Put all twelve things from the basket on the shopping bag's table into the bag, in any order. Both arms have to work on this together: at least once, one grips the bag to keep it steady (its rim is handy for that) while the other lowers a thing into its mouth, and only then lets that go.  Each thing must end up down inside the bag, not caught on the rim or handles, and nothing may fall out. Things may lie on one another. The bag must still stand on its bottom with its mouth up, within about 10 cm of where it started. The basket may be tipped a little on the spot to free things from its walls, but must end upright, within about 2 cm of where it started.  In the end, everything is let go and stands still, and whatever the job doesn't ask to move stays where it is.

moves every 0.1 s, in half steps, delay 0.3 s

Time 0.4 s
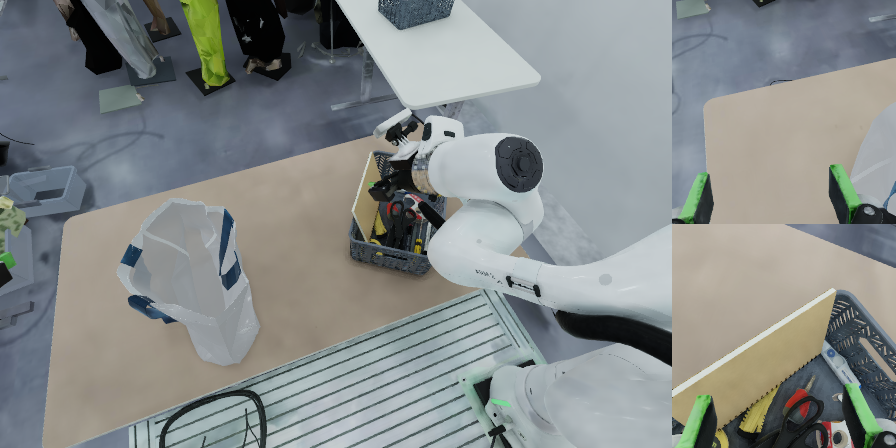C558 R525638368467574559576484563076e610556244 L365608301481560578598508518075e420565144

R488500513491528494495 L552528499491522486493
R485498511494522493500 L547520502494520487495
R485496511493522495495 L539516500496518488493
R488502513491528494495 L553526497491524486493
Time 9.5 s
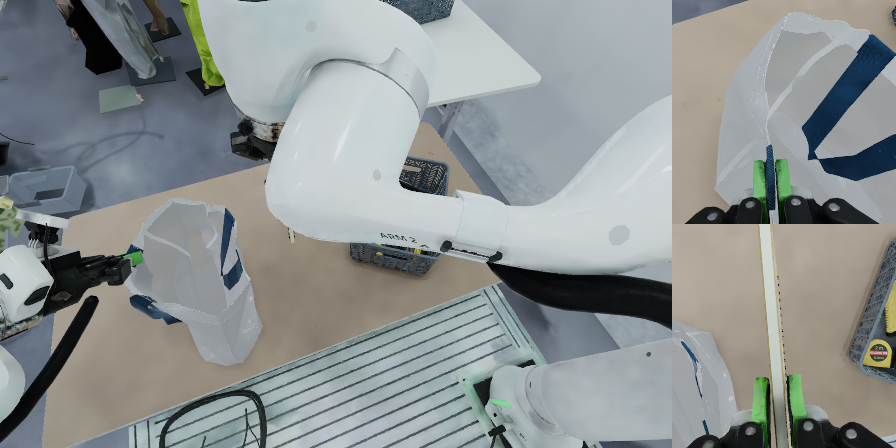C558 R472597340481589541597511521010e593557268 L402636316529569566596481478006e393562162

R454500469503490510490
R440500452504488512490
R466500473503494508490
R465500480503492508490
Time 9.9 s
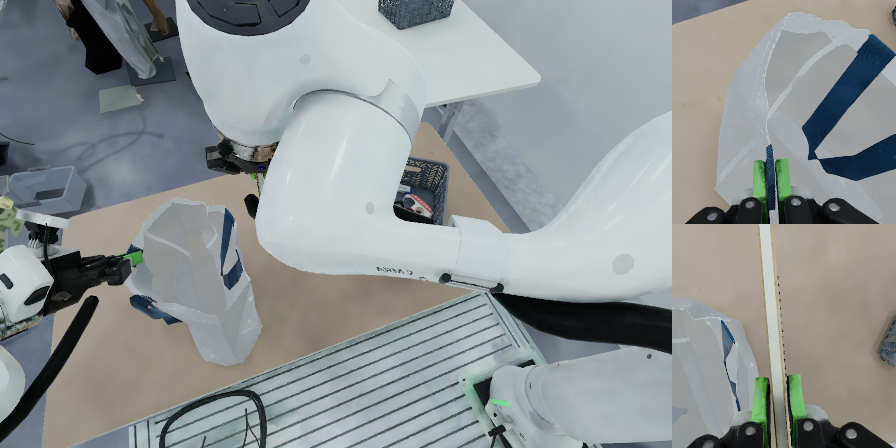C558 R463597333473587541595517527010e593557267 L402636316529569566596481478006e393562162

R452500470502490512490
R440502452501488513490
R465500475501492507490
R466514482502494505490
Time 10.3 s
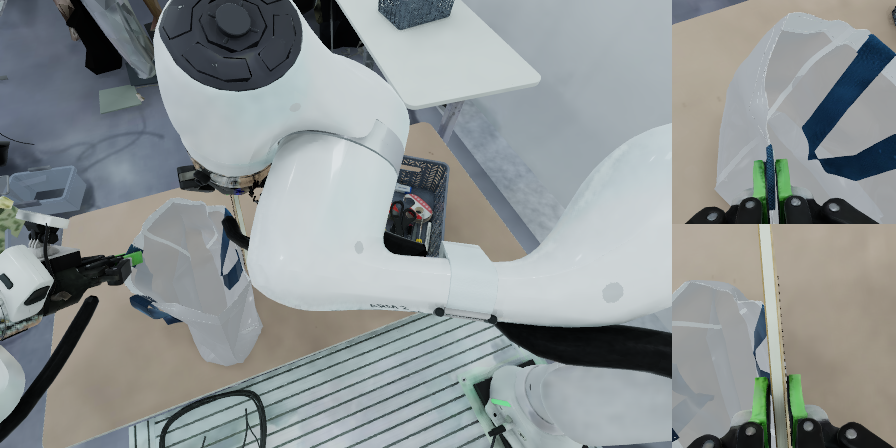C558 R456597327466585540592522533010e592557267 L402636316529569566596481478006e393562162

R456528476502492505490
R442538462501490507490
R460546482501494503490
R471556497501498498490
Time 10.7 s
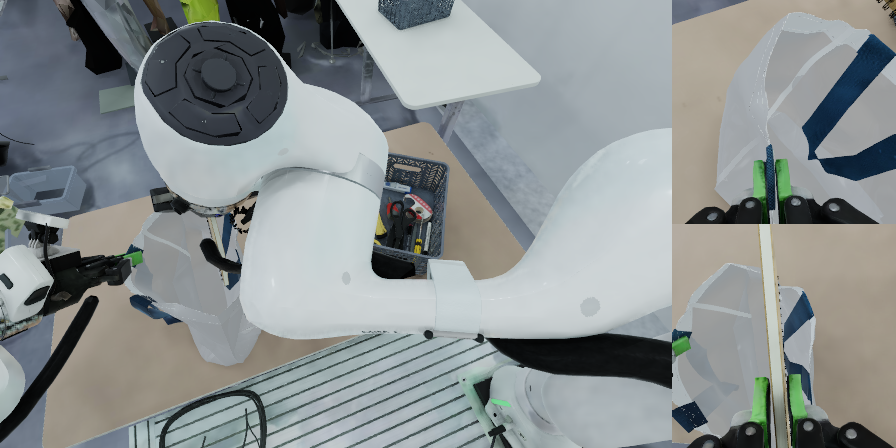C558 R447599320459582539588526539010e590558270 L402636316529569566596481478006e393562162

R477566499500498496490
R481540499
R485536500499500497490
R483548500500500496490
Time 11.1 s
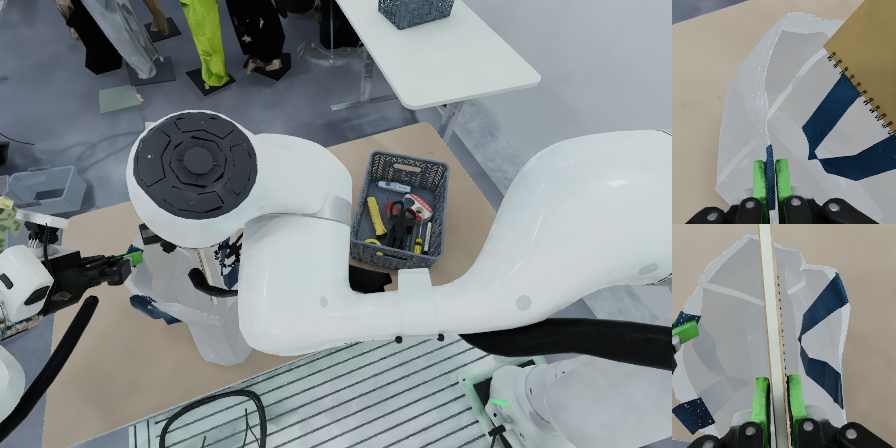C558 R439613315457583536587526543010e586561277 L402636316529569566596481478006e393562162

R476572495498498495490
R481542503
R486534503501500496490
R486546497501500492490
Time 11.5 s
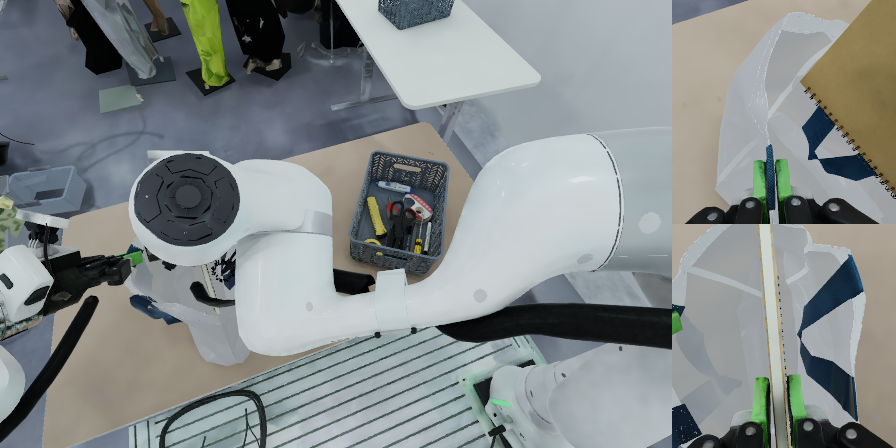C558 R436625314460585535587523543010e581564282 L402636316529569566596481478006e393562162

R479572494500500489490
R483544506
R488536504502502494490
R488546497502502490490
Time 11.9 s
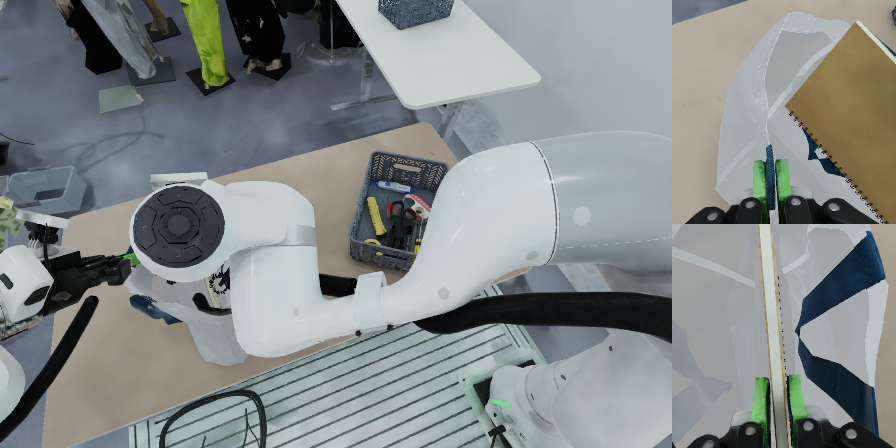C558 R434633313463586534588520544010e577567285 L402636316529569566596481478006e393562162

R483568493501500487490
R482546501500500494490
R490526504501502496490
R494524500502500494490
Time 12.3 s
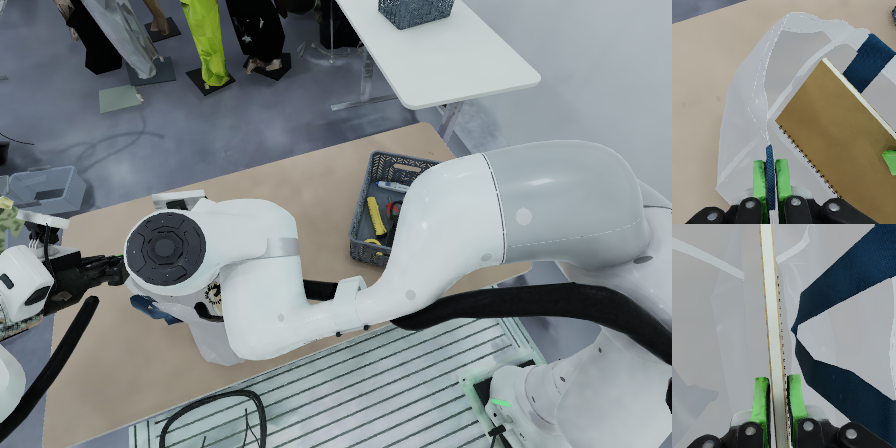C558 R431647313470589534589513544010e570572288 L402636316529569566596481478006e393562162

R491534496502500494490
R488528502501500496490
R492516503
R493512501501500496490
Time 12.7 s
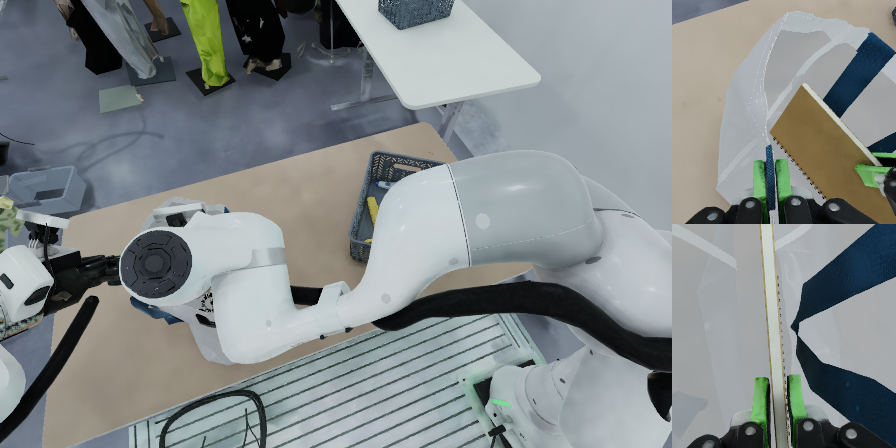C558 R430654312474590535590510543010e566576290 L402636316529569566596481478006e393562162

R495512502
R493512501
R496514500501500498490
R493514501
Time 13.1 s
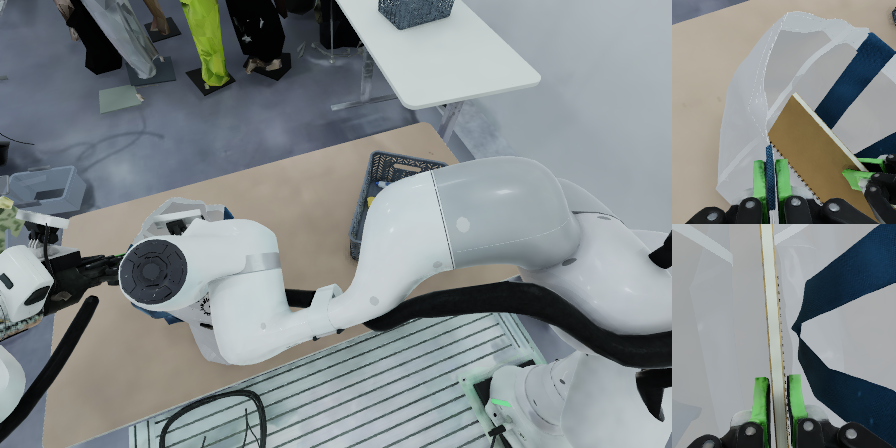C558 R429657313475590535590508543010e563578290 L402636316529569566596481478006e393562162

R493508501
R497502503
hold
hold
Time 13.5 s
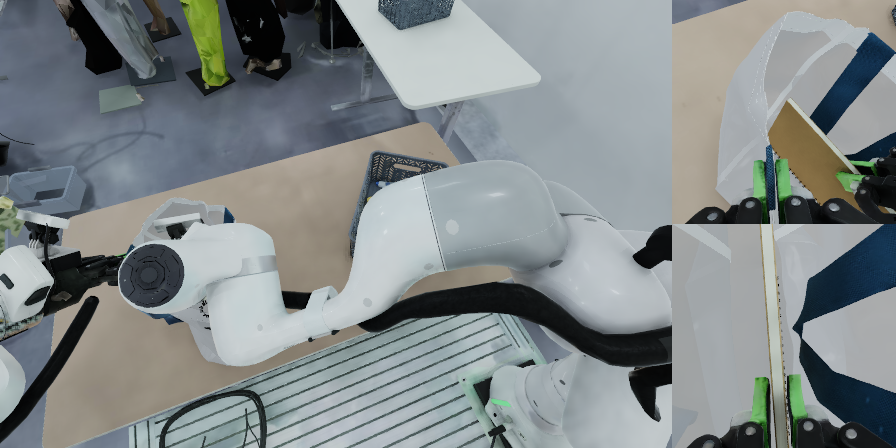C558 R429659313476591535590507543010e562579290 L402636315529569566596481478006e393562162

R499500502501502498518
R499500502501502498518
R498500499501500498517
R498502499500500500510
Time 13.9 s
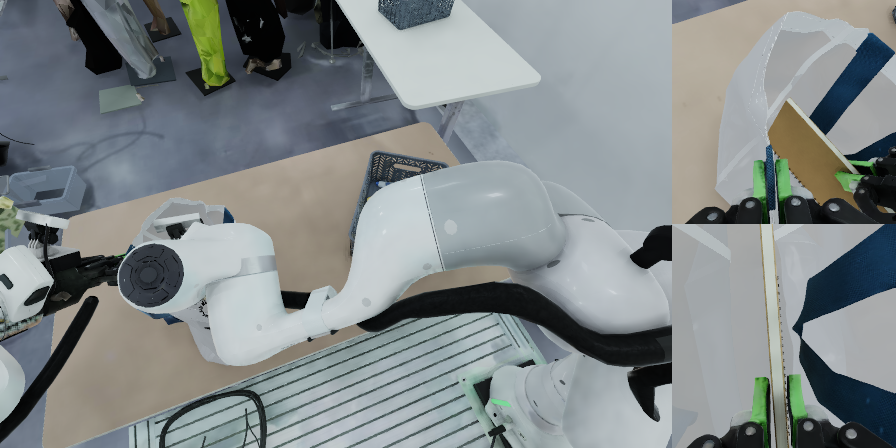C558 R429659313476591535590507543010e562580290 L402636315529569566596481478006e393562162

hold
hold
hold
hold
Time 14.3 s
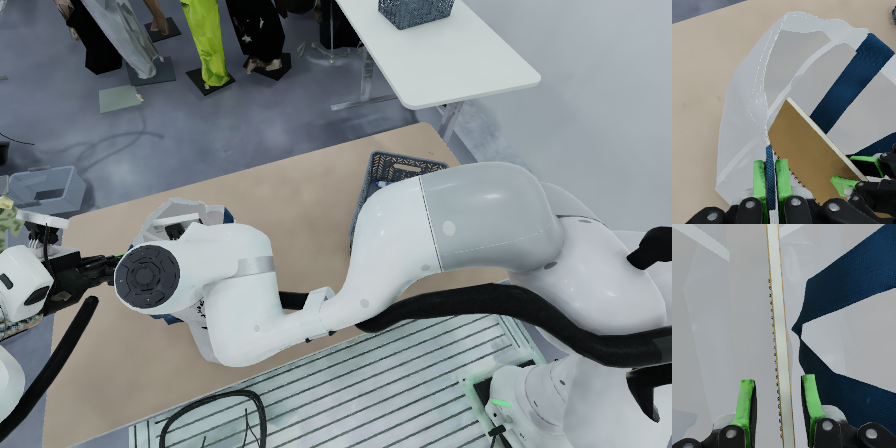C558 R428659313477591536590506543028e561580290 L402636315529569566596481478006e393562162

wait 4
R486500497496500511500
R470500494491500522500
R468504494487498527500
R473502493487498527500
R487470499491500518500
R504440506496500509500
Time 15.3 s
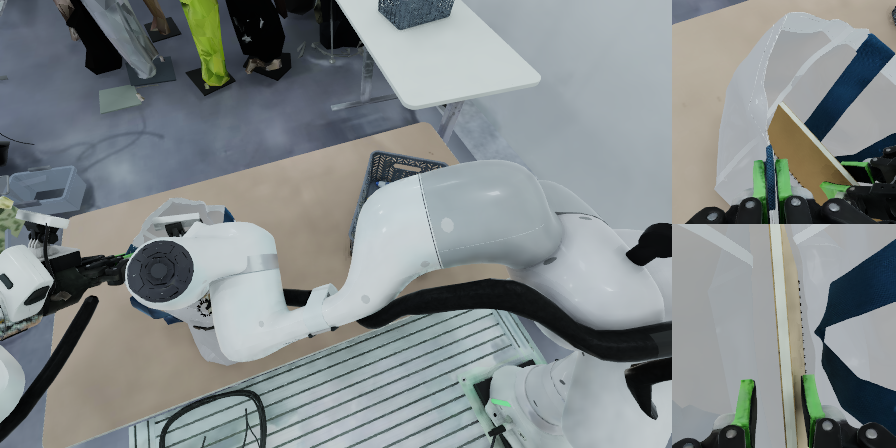C558 R423659312465589531588520542028e563580292 L402636316529569566596481478006e393562162

R511438504499500504500
R516446504
R517450511
R520430515
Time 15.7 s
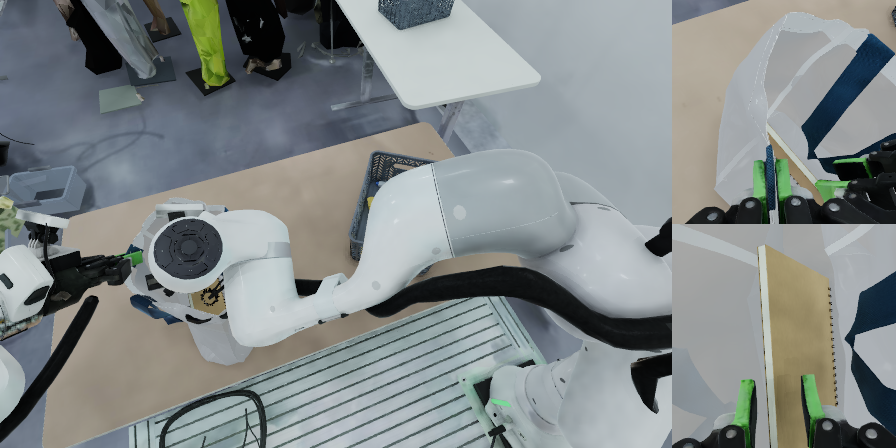C558 R421649312456586527586531541028e566577293 L402636316529569566596481478006e393562162

R517450505
R516458504
R517450511
R524428516
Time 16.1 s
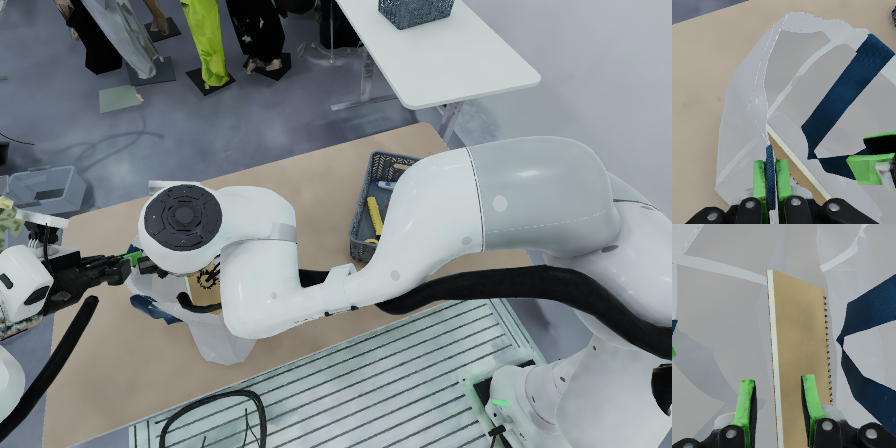C558 R424638314456586527586531541028e571573290 L402636316529569566596481478006e393562162

R520452504
R535478510493502495500 L500500500500500500527
R554486522490506494500 L500500500500500500527
R571472528490506494500 L500500500500500500526
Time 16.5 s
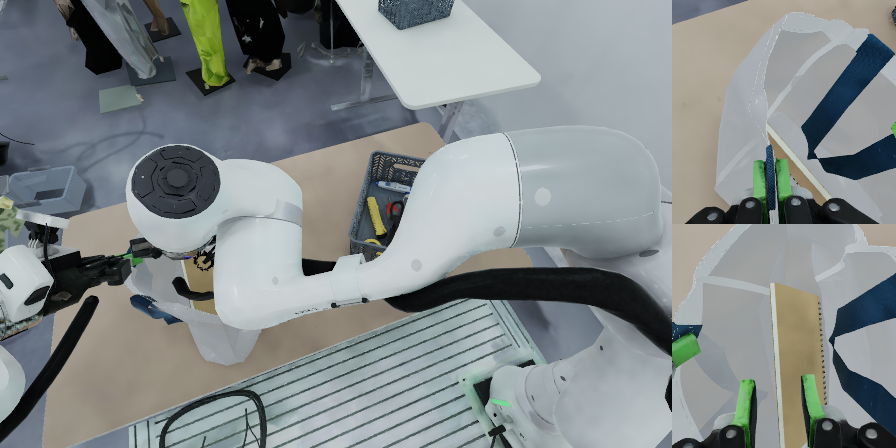C558 R427628317456586527586531541028e574570288 L402636316529569566596481478006e393562162

R546482508493502497500 L501502498500500500517
R545500507493504497500 L501502498500500500508
R557508519489506496500
R573500527490508494500
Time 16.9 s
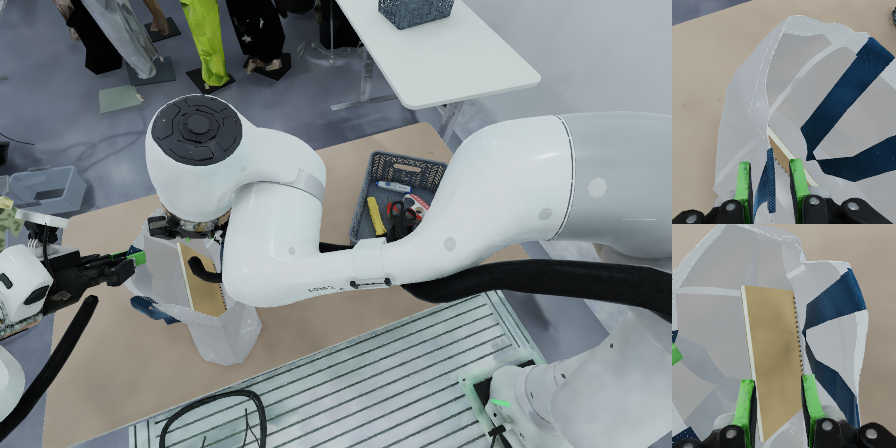C558 R437622321460589523588531535028e581565286 L402636316529569567596481478033e393562162

R553498513491504494500
R548502509491504494506 L490480481
R560504518489506496506 L481460462
R576500526490508494505 L476448447
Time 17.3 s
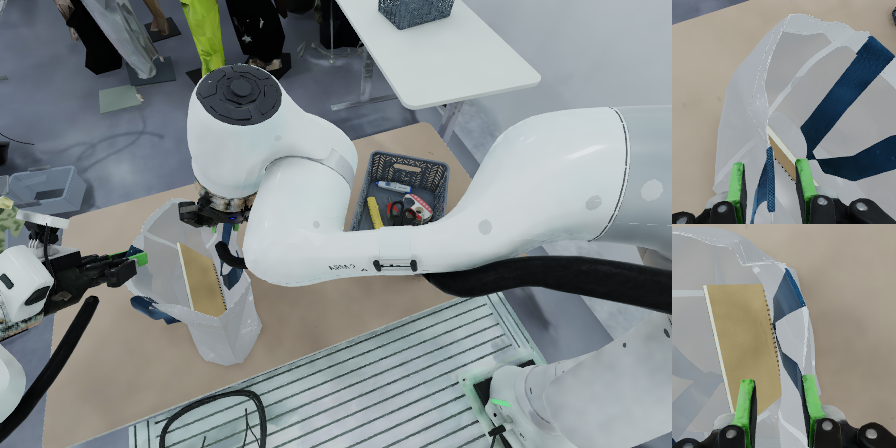C558 R449623325464591519591530529028e587562281 L402636316529569567596481478033e393563159

R550500509493504495500 L486470464
R546502510491504494500 L490480481495506502500
R557504519489506496500 L488480487494512504500
R575500528487506495500 L478466480494516504500
